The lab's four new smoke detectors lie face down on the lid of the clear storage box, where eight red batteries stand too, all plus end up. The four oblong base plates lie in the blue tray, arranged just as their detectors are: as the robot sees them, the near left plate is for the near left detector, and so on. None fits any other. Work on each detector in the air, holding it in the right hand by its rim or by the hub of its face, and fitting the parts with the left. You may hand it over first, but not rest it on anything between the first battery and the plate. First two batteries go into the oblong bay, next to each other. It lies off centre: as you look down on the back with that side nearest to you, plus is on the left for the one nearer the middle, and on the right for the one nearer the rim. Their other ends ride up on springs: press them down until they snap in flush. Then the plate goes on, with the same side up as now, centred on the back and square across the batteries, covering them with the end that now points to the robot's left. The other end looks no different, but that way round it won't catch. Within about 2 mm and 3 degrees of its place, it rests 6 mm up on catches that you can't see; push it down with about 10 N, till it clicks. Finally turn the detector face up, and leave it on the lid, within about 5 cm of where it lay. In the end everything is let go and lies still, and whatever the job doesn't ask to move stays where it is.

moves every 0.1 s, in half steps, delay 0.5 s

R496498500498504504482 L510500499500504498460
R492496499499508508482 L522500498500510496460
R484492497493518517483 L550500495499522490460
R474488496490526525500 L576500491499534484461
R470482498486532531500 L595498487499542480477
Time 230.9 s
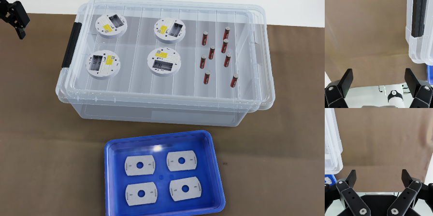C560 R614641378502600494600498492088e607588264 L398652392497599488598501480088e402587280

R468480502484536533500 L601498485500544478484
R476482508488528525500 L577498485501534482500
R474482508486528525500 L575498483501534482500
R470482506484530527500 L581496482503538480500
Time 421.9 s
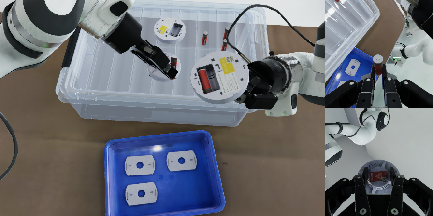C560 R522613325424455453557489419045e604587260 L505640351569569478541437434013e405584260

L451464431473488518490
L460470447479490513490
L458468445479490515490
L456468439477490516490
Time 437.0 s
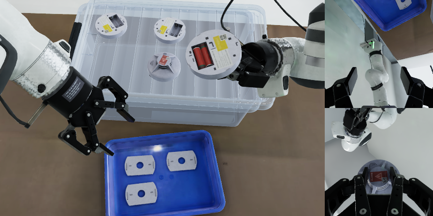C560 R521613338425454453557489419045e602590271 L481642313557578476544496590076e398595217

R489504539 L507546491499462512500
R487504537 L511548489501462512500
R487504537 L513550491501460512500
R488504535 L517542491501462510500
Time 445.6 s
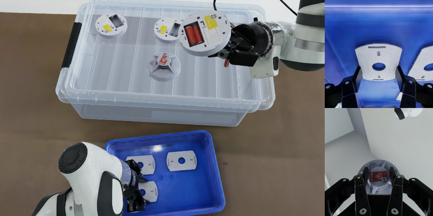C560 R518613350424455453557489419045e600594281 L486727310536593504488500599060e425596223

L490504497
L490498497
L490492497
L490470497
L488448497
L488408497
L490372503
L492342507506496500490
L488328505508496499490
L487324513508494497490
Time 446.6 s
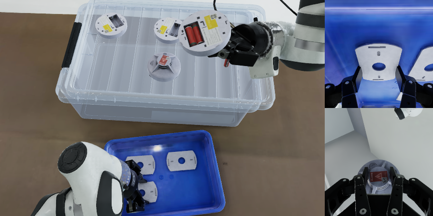C560 R518613350424455453557489419045e600594281 L485726309536593502489502599060e423597220

L490322523508494495490
L495326540508494493490
L498332554507492491490
L497336566505492492490
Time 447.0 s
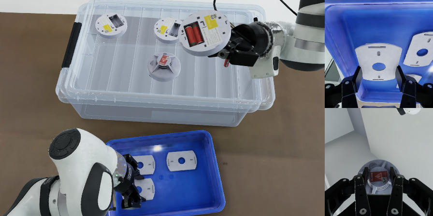C560 R518613350424455453557489419045e600594281 L484710309535594500490504599060e417601210

L495338575503492490490
L493336579501492490490
L494338581501492490490
L496340580499492490490
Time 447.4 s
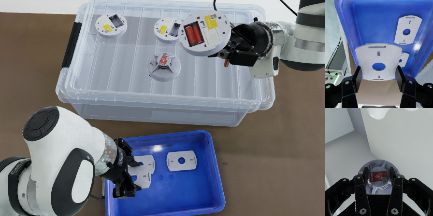C560 R518613350424455453557489419045e600594281 L483690311538592503490501599060e412608201

L496342582497492490490
L494342585497492490490
L492342589495492490490
L490340589495492490490
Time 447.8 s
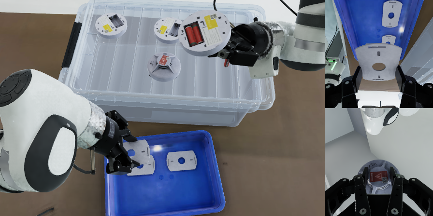C560 R518613350424455453557489419045e600594281 L483669320544590507488498599060e414607202

L488340591495494490490
L488340585495494490490
L487338579497492490490
L492336565497492490490
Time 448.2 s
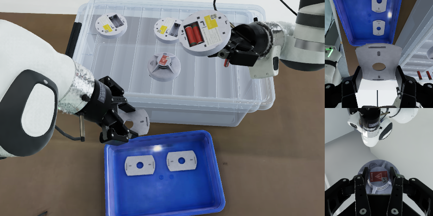C560 R518613350424455453557489419045e600594281 L484648329549587510486497599060e417603208

L496334552497490492490
L515348543498492494490
L531364540498492496490
L549400543498492498490
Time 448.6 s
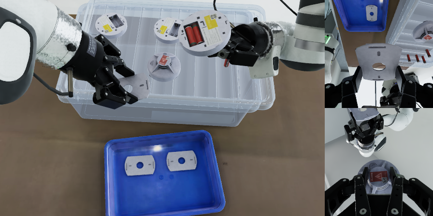C560 R518613350424455453557489419045e600594281 L485627339555583510485498599060e417596218

L561432546496492500490
L566452550496492502490
L568464555498490502490
L568466559500490502490
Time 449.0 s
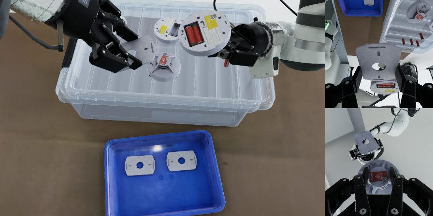C560 R518613350424455453557489419045e600594281 L489606343560580511485498599060e417592226

L562468558500490502490
L550474555502490500490
L538478554502490500490
L524482551502490500490
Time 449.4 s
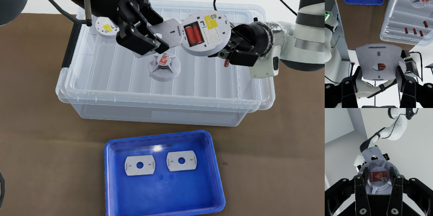C560 R518613350424455453557489419045e600594281 L504599344560579509485500599060e418589235

L515484549502490500490
L503480546502490500490
L497482544502490500490
L493482545502490500490
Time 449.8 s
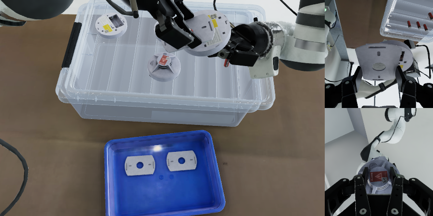C560 R518613350424455453557489419045e600594281 L515599346560580509485500599060e419588242

L493486543502490500490
L495486542502488500490
L493486543502488500490
L489486543504488500490
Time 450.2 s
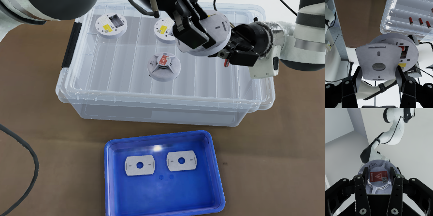C560 R518613350424455453557489419045e600594281 L520601347560580508486501599060e420587245

L485488541504490500490
L483486541504490500490
L481486541502490500490
L481484541504490500490
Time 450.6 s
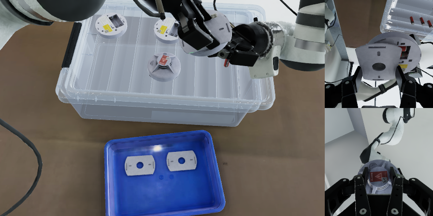C560 R518613350424455453557489419045e600594281 L522602348560580508486501599060e420587246

L479484542504488500490
L479484540504488500490
L479484540504490500490
L482486531502492500490
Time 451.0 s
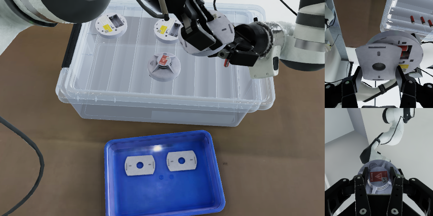C560 R518613350424455453557489419045e600594281 L523603348560580508486501599060e420587247

L487486521
L495488510
L500490502
L502494498
L502498496
L502500494
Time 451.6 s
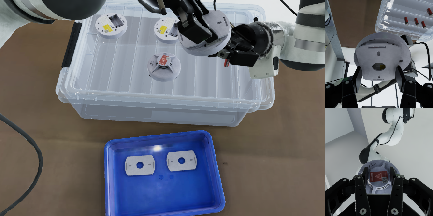C560 R518613350424455453557489419045e600594281 L520602353559580512481499598060e420587248

L502502494
L502502494
L502502496
L500502496
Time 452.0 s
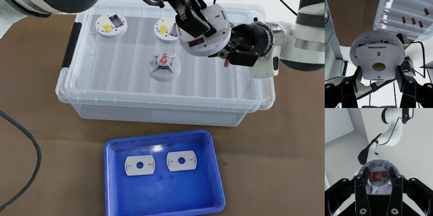C560 R518613350424455453557489419045e600594281 L520600354560579512481499598060e419587249

L500502496
L498502498
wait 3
L500504500
L500506500
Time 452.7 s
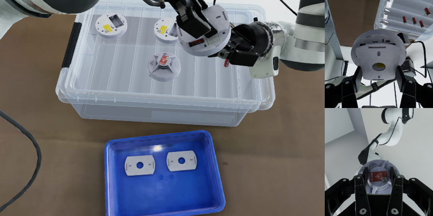C560 R518613350424455453557489419045e600594281 L520600353560579512481499598060e419587249

L502512500
L504518500
L504518500
L504520500
L504518502
L504514504
L504512504
L504510504
L504510504
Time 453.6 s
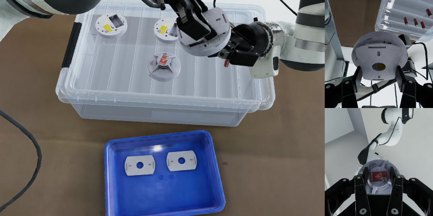C560 R518613350424455453557489419045e600594281 L521602353559580511482501598060e419587249

L504510504
L504510504
L502510502
L502508500
L502506498
R500496498 L500506496
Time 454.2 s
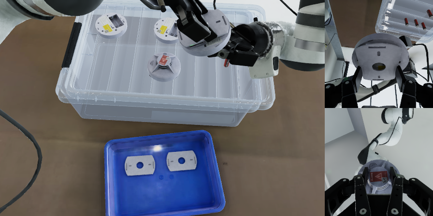C560 R518614350424455453557489419045e600594281 L521602353559580511481501598060e419587249

R500496498 L500504496
R498494498 L500504496
R498494498 L498504496
R498494498 L498504496
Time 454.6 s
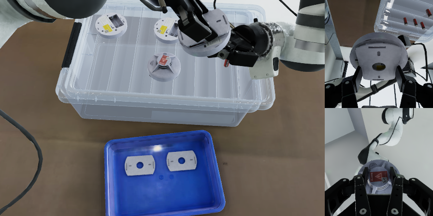C560 R518614351424455454557488418045e600594281 L521603353560579512481500598060e419587249

R498494498 L498504496
R498494500 L498502498
R498494500 L498502498
R498494500
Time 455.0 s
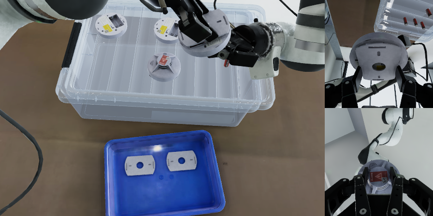C560 R518614351424455454557488418045e600594281 L521603353560579512481500598060e419587249

R498494500
R500494500
R500494500
R498494500 L500506498
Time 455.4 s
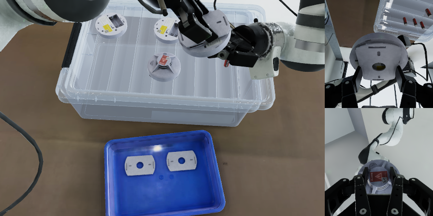C560 R518614350424455454557488418045e600594281 L521603353559579512481499598060e419587248

R498496500 L502510500498502502490
R500498502 L502512502
L504518502
L506522502
L506524502
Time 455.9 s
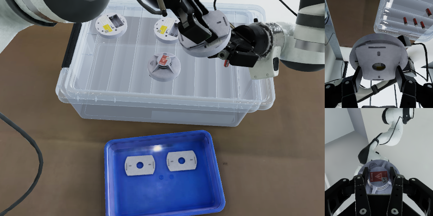C560 R518614350424455453557489419045e600594281 L521604353560579512481499598060e420587248

L506524502
L506524502
R500496502 L506522502
R500496502 L506522502
R500496502 L506522502
R500496502 L506522502
R500496502 L506522502
R500496502 L506522502
R500496502 L506522502
R500496502 L506522502
R500496502 L506522502
R500496502 L506522502
R500496502 L506522502
R500496500 L502510500
R500496500 L500500500
R500496500 L500500500498502502514
L500502500498502502512
L500504498498502502512
L500504498498502502508
R502508500 L500504498
R502508500 L500504500
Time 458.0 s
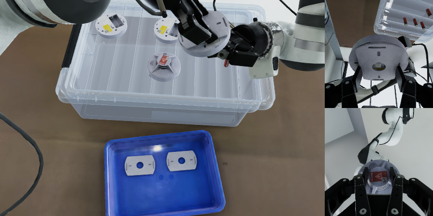C560 R518614350424455453557489419045e599594281 L521604353560579512481499598060e420587248

R502506500 L500504500
R502508500 L500504500
R502506500 L500504500
R502506500 L500504500
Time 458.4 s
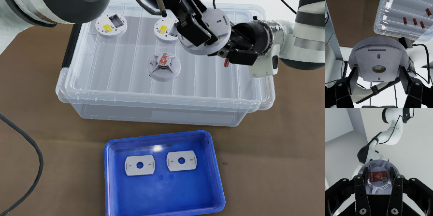C560 R518613350425454453557490419045e599594281 L521604353560579512481499598073e420587247

R502506500 L500504500
R502506500 L498496498
R502506500 L496488498
R502504500 L480474495502504504500
R502504500 L464460494506506504500
R502504500 L435460492513512507500
R502506500 L411458492521516507500
R502508500 L403460491524516506500
R498510502504504500490 L399470491526518506500
R496512502506506500490 L401480489526520506500
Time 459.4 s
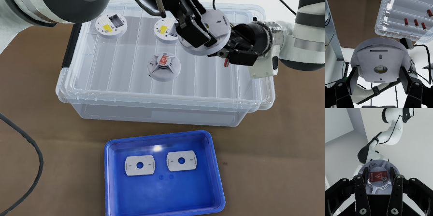C560 R518613350425454453557489419045e599594281 L520604352559580510484500599073e420587247

R492514505508508499490 L401488491526520506500
R492512503510506499490 L425488493522514502500
R486514503516512501490 L426492499520514503500
R482516503522516500490 L424496501522518504500
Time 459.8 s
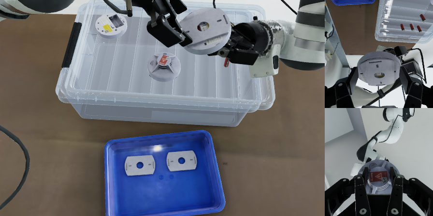C560 R518612350425454453557489419045e599594281 L507602352555583511494491599073e419587243

R476518506526518500490 L412498506524520506500
R478516500522514500490 L426494505520516505500
R474520498524514498490 L422496505521516507500
R470522498528516498490 L416500506521518509500
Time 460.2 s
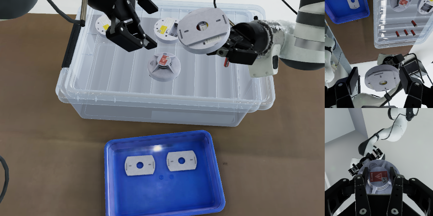C560 R517613352423455454555490417045e600594280 L495604351553584514504480598073e417589236

R466526500532518498490 L406502508523520510500
R472524496528514498490 L420498507521516511500
R474526496528514496490 L418500508521516511500
R472528496530514496490 L414502508521518513500
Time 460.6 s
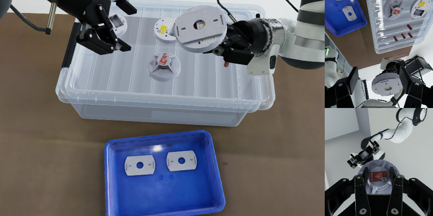C560 R516613354420458457549498413045e600594280 L485606353553583516514473595073e416590233

R470530498534516496490 L404504509523520514500
R474526494528512494490 L420498507519516511500
R474526494530512494490 L420500505521516511500
R472528494532514494490 L416502508521518513500
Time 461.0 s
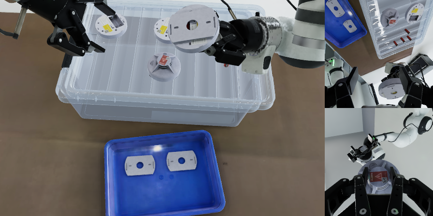C560 R512614355417461460541507409045e599593278 L474609354552584518525465591073e415590230

R470530496536516494490 L404504511523520516500
R473528492530510494490 L422498509519516513500
R473528492530510494490 L420498509521516513500
R474530494534512494490 L417500512521518515500
